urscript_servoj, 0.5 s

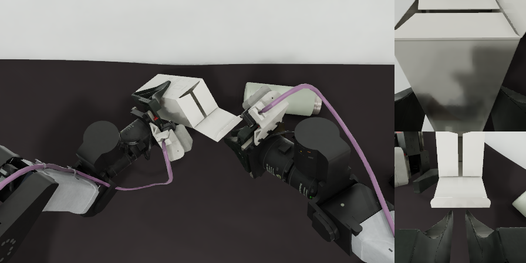R joints 31 69 39 9 -13 -4, 307 -86 174, 67 66 -34, 70 -71 -1, 15. L joints -33 114 42 74 15 44, 411 16 120, 66 -75 2, -52 -48 -71, 68. Camera 5 -3 849, 42 -3 -91, -1 -100 3
servoj([0.5367, 1.1968, 0.6795, 0.1620, -0.2326, -0.0757]) # right
rq_move(210) # right
servoj([-0.5827, 1.9966, 0.7330, 1.2913, 0.2682, 0.7757]) # left
rq_move(56) # left

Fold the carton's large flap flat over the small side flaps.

servoj([0.5776, 1.4009, 0.9211, 0.1583, -0.2079, -0.0458]) # right
rq_move(71) # left
